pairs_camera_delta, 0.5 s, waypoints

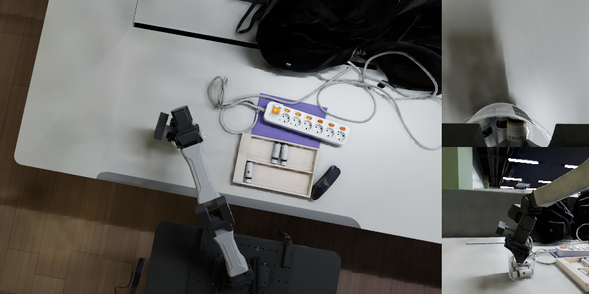R -113 -48 1474, -30 -13 94, 30 -95 -4, 20. Camera 1508, -1 -7 -100

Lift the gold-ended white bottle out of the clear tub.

position x=-10 y=+13 z=-80 rotation rx=+4.6 ry=-2.7 rz=-2.2 grip=-12
